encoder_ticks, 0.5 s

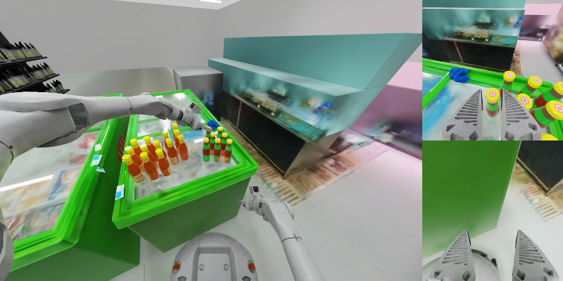R joints -67 0 -1 -101 0 -55 1, 435 -220 -78, 48 2 -88, 2 -100 -1, 118. L joints -35 43 100 -77 -77 24 -19, 737 42 308, 48 -60 -65, -78 -62 -1, 49. Base. Camera 60 24 761, 77 0 -64, 0 -100 0
1285,2046,2041,897,2050,1420,2055,118,1648,2543,3187,1173,1173,2324,1835,49,0,0,2048

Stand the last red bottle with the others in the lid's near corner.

1285,2046,2041,897,2050,1420,2055,119,1552,2616,3167,1074,1137,2422,1832,51,0,0,2047
